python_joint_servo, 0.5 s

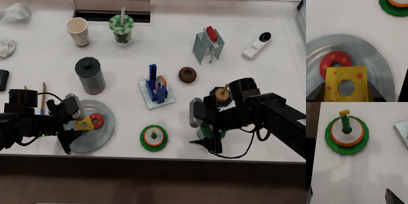R joints 12 90 51 -35 -43 -69, 272 -135 73, 4 69 -72, 100 -7 -1, 79. L joints -1 78 38 -23 38 54, 282 198 66, 32 -63 -71, -89 -45 -1, 46. Camera 8 -6 737, 47 -1 -88, 1 -100 2
right.servo_j([0.206, 1.573, 0.882, -0.609, -0.748, -1.203])
right.gripper.move(0.079)
left.servo_j([-0.020, 1.369, 0.668, -0.402, 0.670, 0.940])
left.gripper.move(0.046)

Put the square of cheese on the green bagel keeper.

right.gripper.move(0.080)
left.servo_j([-0.335, 1.306, 0.711, -0.325, 0.494, 0.600])
left.gripper.move(0.042)
